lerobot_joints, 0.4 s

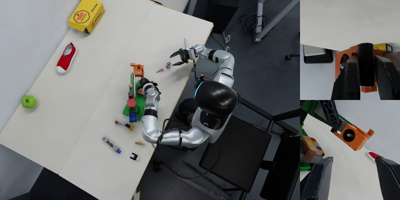R joints -16 -63 34 28 59 -70 49, 267 -198 145, 55 83 13, 66 -52 54, 41. L joints -104 47 -98 -7 63 -10 -27, 361 -28 130, 62 -46 -63, 58 82 -3, 15. Camera 156 274 1159, 11 -21 -97, -88 -47 0
{"right_j1.pos": -15.6, "right_j2.pos": -63.2, "right_j3.pos": 33.9, "right_j4.pos": 28.1, "right_j5.pos": 59.4, "right_j6.pos": -70.3, "right_j7.pos": 49.3, "right_grip.pos": 51, "left_j1.pos": -104.3, "left_j2.pos": 46.6, "left_j3.pos": -97.6, "left_j4.pos": -7.4, "left_j5.pos": 62.5, "left_j6.pos": -9.8, "left_j7.pos": -27.3, "left_grip.pos": 18}

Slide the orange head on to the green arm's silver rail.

{"right_j1.pos": -15.6, "right_j2.pos": -63.2, "right_j3.pos": 33.9, "right_j4.pos": 28.1, "right_j5.pos": 59.4, "right_j6.pos": -70.3, "right_j7.pos": 49.3, "right_grip.pos": 52, "left_j1.pos": -103.7, "left_j2.pos": 45.5, "left_j3.pos": -97.2, "left_j4.pos": -8.9, "left_j5.pos": 61.7, "left_j6.pos": -7.8, "left_j7.pos": -32.0, "left_grip.pos": 0}
